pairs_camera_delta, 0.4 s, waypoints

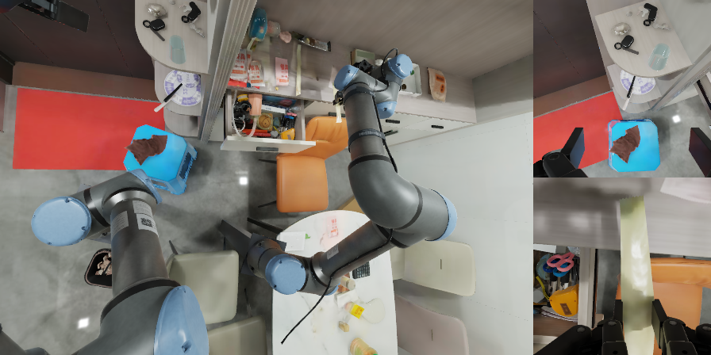R 322 -341 965, -35 4 94, 93 -9 35, 26. L -361 -291 365, -15 -39 91, 89 34 29, 88. Camera 1086, 34 -8 -94

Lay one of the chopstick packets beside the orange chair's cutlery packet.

R: position x=+55 y=+86 z=+79 rotation rx=+0.0 ry=-0.2 rz=-0.7 grip=-20
